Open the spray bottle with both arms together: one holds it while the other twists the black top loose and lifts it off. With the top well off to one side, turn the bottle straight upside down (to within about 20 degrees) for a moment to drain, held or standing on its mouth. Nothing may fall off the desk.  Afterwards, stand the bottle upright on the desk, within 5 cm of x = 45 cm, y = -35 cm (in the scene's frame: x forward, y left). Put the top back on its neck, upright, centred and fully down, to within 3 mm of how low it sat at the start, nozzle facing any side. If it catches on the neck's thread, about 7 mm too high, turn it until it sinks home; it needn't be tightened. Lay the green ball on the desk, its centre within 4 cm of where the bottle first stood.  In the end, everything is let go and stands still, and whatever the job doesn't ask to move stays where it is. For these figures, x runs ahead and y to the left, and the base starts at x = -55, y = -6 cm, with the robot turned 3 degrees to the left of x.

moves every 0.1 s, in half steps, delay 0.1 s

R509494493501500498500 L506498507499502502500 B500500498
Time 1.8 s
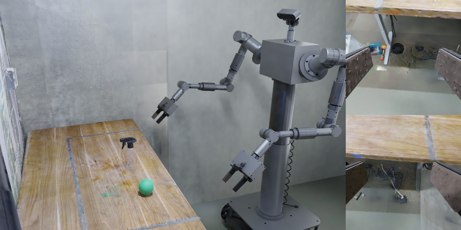C520 R470704777434570473460497591078e602663839 L567712585433568472460499592078e704664639 E500536

R516486487502500494500 L516506520501504503500
R537472474505500489500 L534504538501508507500
R554462460506500485500 L547502554500512511500
R571450445508500480500 L564504570500516515500
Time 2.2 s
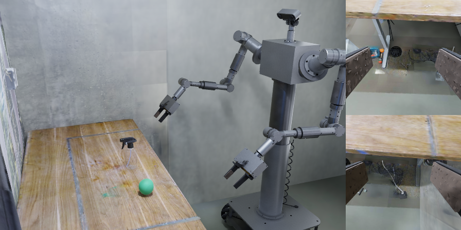C520 R476701774438574476460497592078e602662836 L570709590427564474465498594078e711663642 E500536

R582444439508500475500 L573500580499518519500
R584438433508500475500 L580500583499518519500
R586440434510500476500 L581500586500518520500
R584438433509500478500 L581500586500520520500
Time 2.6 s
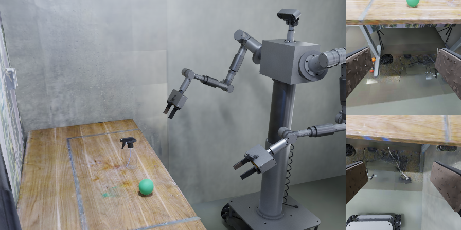C520 R494690763452586482460497592078e599661824 L582706607415550485479495598078e733658647 E500536

R584438433510500476500 L582500584499520519500
R586438434508500475500 L582498584499520519500
R586438434508500475500 L581500586499520519500
R586440434510500476500 L579498585499520519500
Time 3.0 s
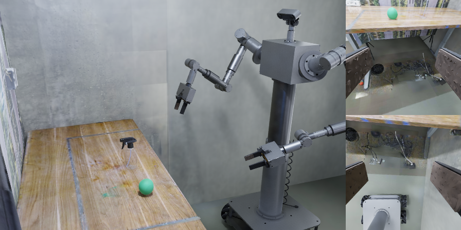C520 R512678749469594488460498592078e593655809 L597702624406534497495495600078e753646642 E500536

R587438432510498476500 L578496584499520519500
R587438432508498475500 L578498584499520519500
R586438434508500475500 L578498584498520521500
R577446441508500480500 L568500571498518516500
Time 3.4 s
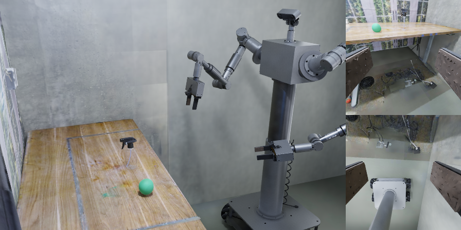C520 R531666736487599496460499592078e589646793 L612698642402517511511497599078e763635636 E500536

R565454449508498482500 L555500560499516513500
R545468465504498486500 L537502541499510508500
R527478477501500492500 L525506528498506504500
R511488489 L514508514
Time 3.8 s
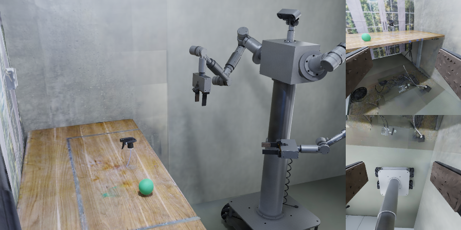C520 R543658727498600500459499591078e588638783 L621696652402507520520500598078e765632634 E500536

R503496497e492498503 L507510505
Re491500505 L504510502
L504510502
L504506502
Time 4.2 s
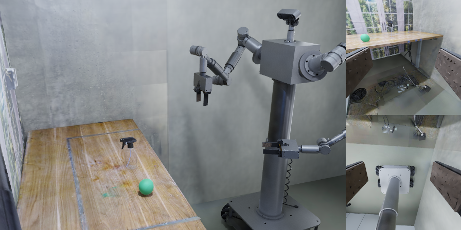C520 R544657726500600501459499591078e588637782 L622696653402507521521500598078e765631634 E500536

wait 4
B505500498
B510501496
B514501494
B517502494
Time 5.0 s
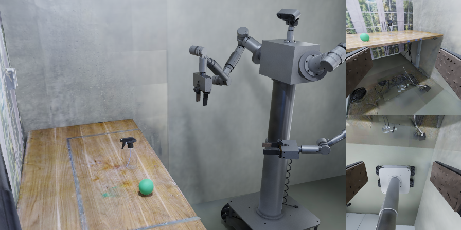C520 R543657725500600500460500592078e587637782 L621697653402507521521500598078e764631633 E500536

B518502493
B518502493
B519503493
B519503493
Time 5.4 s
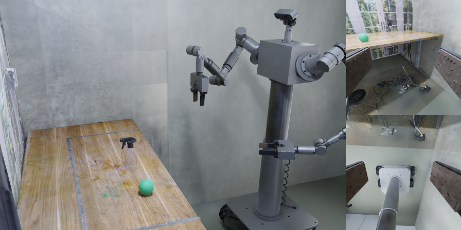C520 R539657725500600500461500592078e583637781 L616697652403507522522500598078e759631630 E500536

B519503493
B519502493
B518502493
B518502493
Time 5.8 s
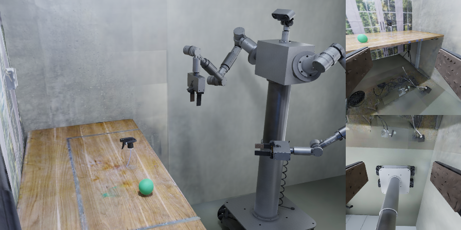C520 R534657725500600500462500593078e579637780 L610697650403507523523500597078e753631626 E500536

B518503493
B518503493
B518503493
B518502493
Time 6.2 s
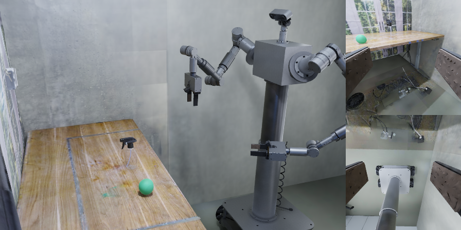C520 R530657724500600500463500593078e575637779 L604697649403507525525500597078e747631623 E500536

B518502492
B519502492
B519502493
B519503493
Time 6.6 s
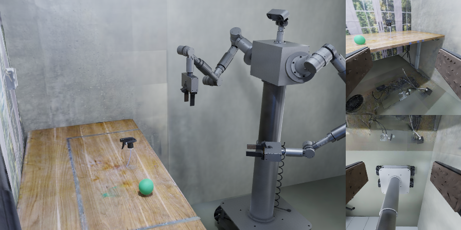C520 R525657724500600500465500594078e571637778 L599697648404507526526500597078e741631620 E500536

B518503493
B518503493
B518503493
B518502493
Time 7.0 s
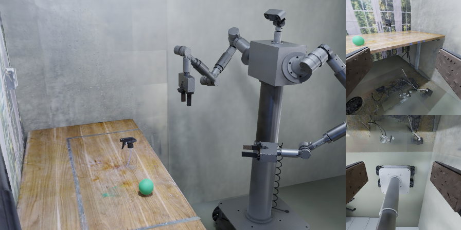C520 R520657724500600500466500594078e567637777 L593697646404507527527500596078e734631617 E500536

B518502492
B518502493
B518502493
B519502492
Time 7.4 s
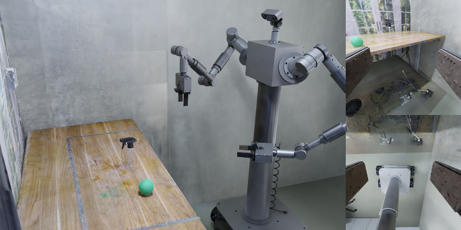C520 R515657724500600500467500595078e563637777 L587697645405507529529500596078e728631614 E500536

B519503493
B519503493
B518503493
B518502493
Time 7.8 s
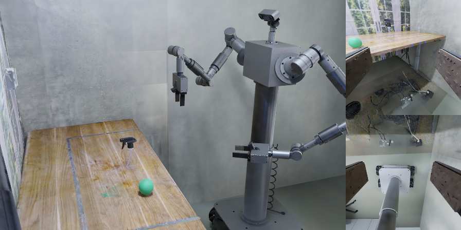C520 R511657724500600500469500595078e559637776 L581697644405507530530500595078e722631611 E500536

B518502493
B518502492
B518502492
B518502493
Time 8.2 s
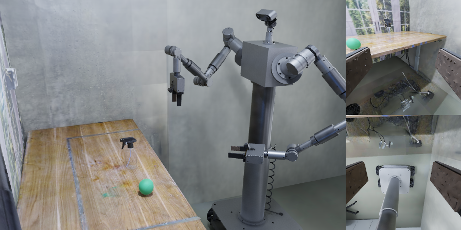C520 R506657724500600500470500595078e555637775 L576697643405507531531500595078e716631608 E500536

B518502493
B519502493
B519502493
B519502493
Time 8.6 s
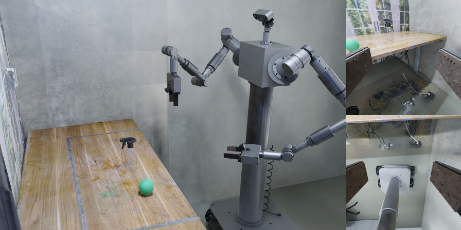C520 R501657724500600500471500596078e552637775 L570697642406507533533500594078e710631605 E500536

B519502493
B518502493
B518501493
B518501493
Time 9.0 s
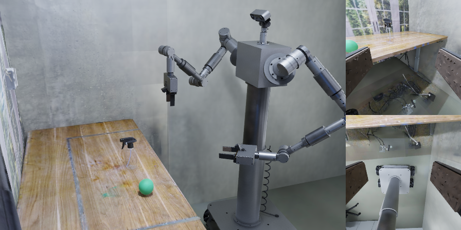C520 R497657724500600500473500596078e547637774 L564697641406507534534500594078e703631602 E500536

B518501492
B519501492
B519501493
B519501493
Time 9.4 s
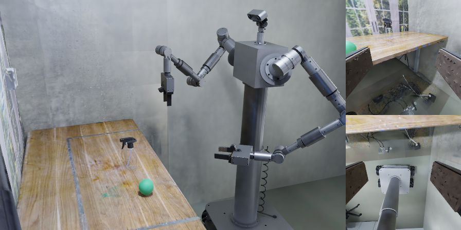C520 R492657724500600500474500597078e544637773 L558697641407507535535500594078e697631599 E500536

B518501493
B518501493
B518501493
B518501493
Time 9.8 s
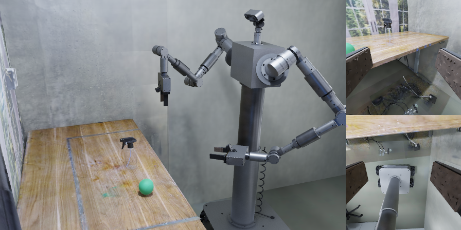C520 R487657724500600500475500597078e540637773 L552697640407507537537500593078e690631597 E500536

B519501492
B519501492
B519501493
B519501493
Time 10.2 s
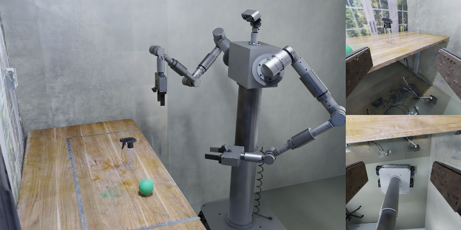C520 R483657725500600500477500597078e536637773 L546697640408507538538500592078e684631594 E500536

B518501493
B518501493
B518501493
B518501493
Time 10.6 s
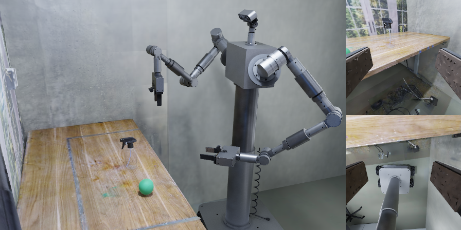C520 R478657725500600500478500598078e531637772 L541697639408507539539500592078e677631592 E500536

B519501493
B519501493
B519501492
B519501492
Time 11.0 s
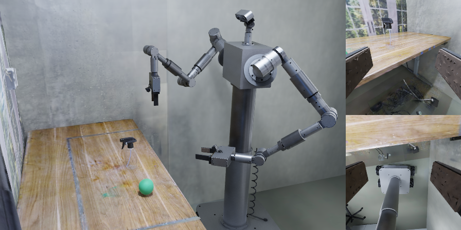C520 R473657726500600500479500598078e527637772 L535697639409507540541500591078e671631590 E500536

B518501493
B518501493
B518501493
B518501493
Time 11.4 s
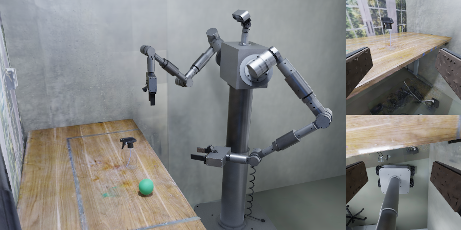C520 R469657726500600500481500598078e523637772 L529697639409507542542500591078e664631588 E500536

B519501493
B519501493
B519501493
B518502493
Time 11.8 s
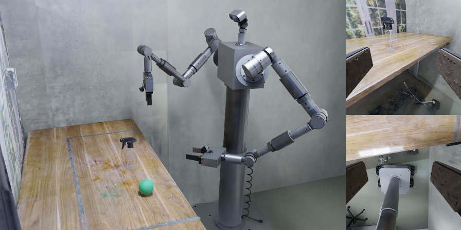C520 R464657727500600500482500598078e519637772 L523697639410507543543500590078e658631586 E500536

B518502493
B518501492
B519501492
B519501492
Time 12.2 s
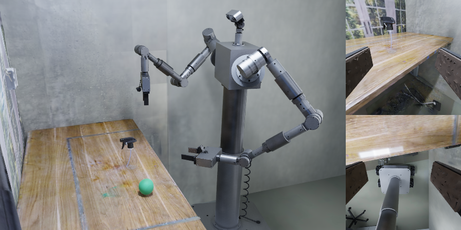C520 R460657728500600500484500599078e516637772 L517697638411507544544500590078e651631584 E500536

B519501493
B519501493
B518501493
B518501493
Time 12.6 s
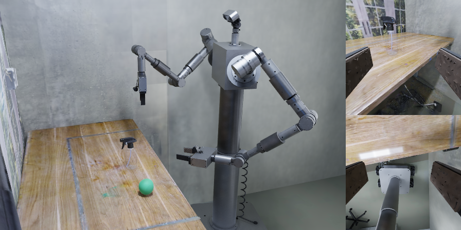C520 R455657728500600500485500599078e511637772 L511697638411507545546500589078e644631582 E500536

B518501493
B518501493
B519501493
B519501493
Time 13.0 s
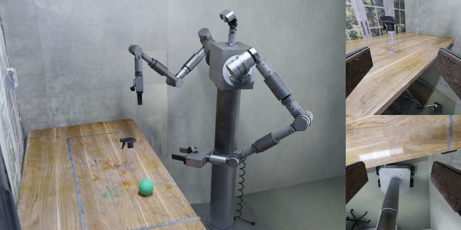C520 R450657729500600500486500599078e507637772 L505697638412507547547500588078e638631580 E500536

B519501492
B519501493
B518501493
B518501493
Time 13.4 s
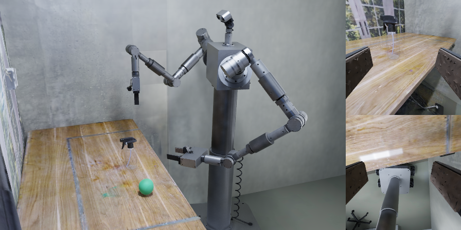C520 R445657730500600500488500599078e503637772 L499697639413508548548500588078e630631578 E500536

B518501493
B519501492
B519502493
B519502493
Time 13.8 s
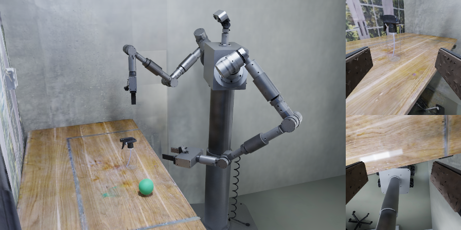C520 R441657731500600500489500599078e499637772 L494697639413508549549500587078e624631577 E500536

B519502493
B518501493
B518501492
B518501492
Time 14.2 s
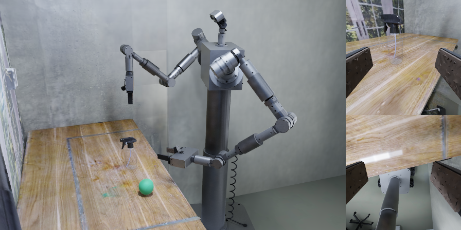C520 R436657732500600500490500600078e495637772 L488697639414508550550500586078e617631575 E500536

B519501493
B519501493
B519501493
B519501493
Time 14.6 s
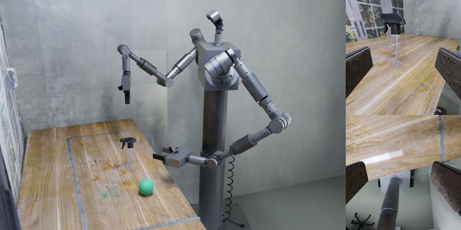C520 R432657733500600500492500600078e491637772 L482697639415508552552500586078e611631574 E500536

B518501493
B518501493
B518501493
B514501494
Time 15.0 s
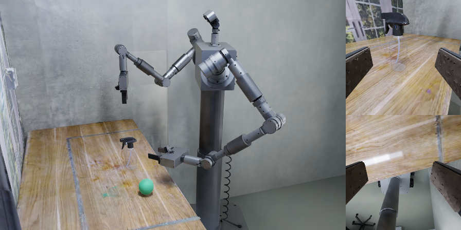C520 R427657734500600500493500600078e488637773 L476697640415508553553500585078e604631572 E500536

B509500496
hold
hold
hold
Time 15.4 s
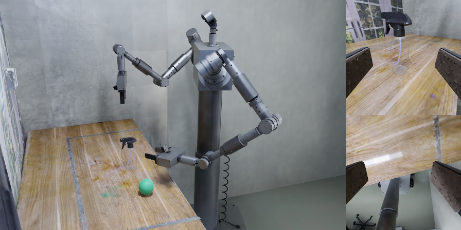C520 R425657735500600500494500600078e485637773 L473697640416508553554500584078e600631572 E500536

hold
L490506504
L482512507
L465526515
L449536522
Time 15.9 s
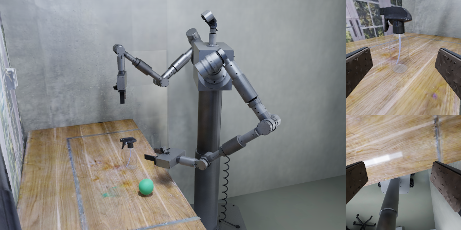C520 R425657735500600500494500600078e485637773 L471700641416508554554500584078e598634573 E500536

L439544526
L435546527502498500500
L435538529
L437532532
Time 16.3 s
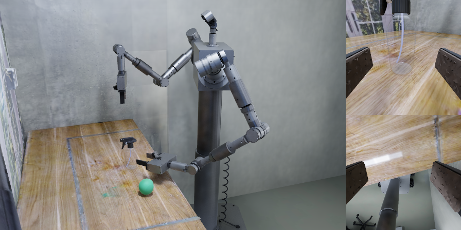C520 R425657735500600500494500600078e485637773 L459709646416509553553500585078e588644577 E500536

L441522532
L445512532
L453504528
L461502524
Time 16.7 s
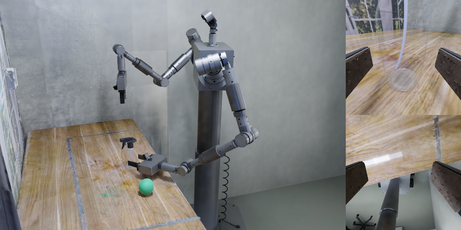C520 R425657735500600500494500600078e485637773 L448714653416508553553499585078e578652582 E500536

L473500517
L484498511
L494500504
hold
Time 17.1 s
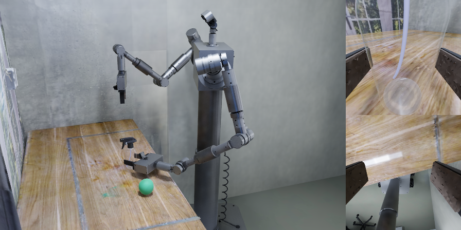C520 R425657735500600500494500600078e485637773 L443714656416508553553499585078e575654585 E500536

hold
hold
hold
L500500500500500500492
L500498500500500500492
